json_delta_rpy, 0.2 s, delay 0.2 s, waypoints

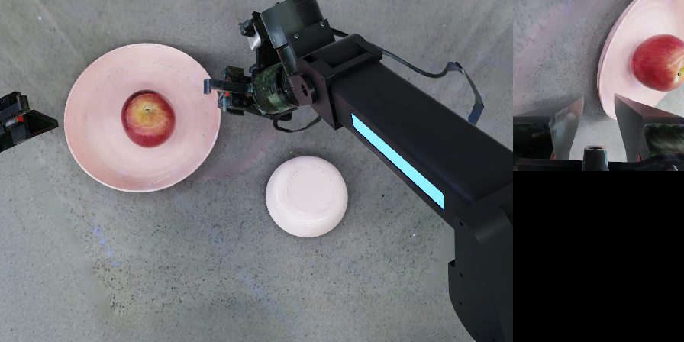R 485 21 62, 18 54 -82, 0 83 55, 33. L 475 287 63, 21 -55 -81, -4 83 -56, 38. Camera 240 12 719, 22 -2 -98, -10 -100 0

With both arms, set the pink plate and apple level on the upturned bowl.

{"right": {"position": {"x": 11.3, "y": 20.6, "z": -33.0}, "rotation": {"roll": 0.0, "pitch": 0.7, "yaw": 0.2}, "grip": 0.40}, "left": {"position": {"x": 11.6, "y": -22.9, "z": -29.2}, "rotation": {"roll": -0.1, "pitch": 0.0, "yaw": 0.0}, "grip": 0.38}}
